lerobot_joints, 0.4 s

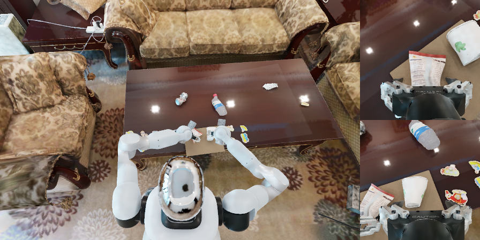R joints -19 45 -21 99 114 -35 70, 543 -239 619, 42 -7 -91, -18 -98 -1, 98. L joints -10 -77 70 -70 -108 32 -37, 570 -74 530, 36 -21 -91, -50 -86 0, 101. Camera -92 -2 1929, 50 2 -87, 2 -100 -1
{"right_j1.pos": -19.3, "right_j2.pos": 44.8, "right_j3.pos": -20.8, "right_j4.pos": 98.9, "right_j5.pos": 114.3, "right_j6.pos": -35.3, "right_j7.pos": 69.9, "right_grip.pos": 96, "left_j1.pos": -10.0, "left_j2.pos": -77.1, "left_j3.pos": 70.1, "left_j4.pos": -69.8, "left_j5.pos": -108.5, "left_j6.pos": 32.1, "left_j7.pos": -37.0, "left_grip.pos": 100}

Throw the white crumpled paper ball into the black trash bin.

{"right_j1.pos": -19.3, "right_j2.pos": 44.8, "right_j3.pos": -20.8, "right_j4.pos": 98.9, "right_j5.pos": 114.3, "right_j6.pos": -35.3, "right_j7.pos": 69.9, "right_grip.pos": 96, "left_j1.pos": -10.0, "left_j2.pos": -77.5, "left_j3.pos": 70.4, "left_j4.pos": -69.4, "left_j5.pos": -108.2, "left_j6.pos": 32.1, "left_j7.pos": -36.7, "left_grip.pos": 31}
